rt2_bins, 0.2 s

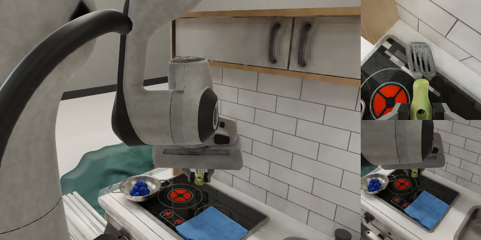R 396 92 54, 20 6 -98, 59 -80 7, 23. Camera -49 -335 398, 64 70 -32, 74 -67 0

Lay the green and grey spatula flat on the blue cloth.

0 126 126 128 128 128 126 197
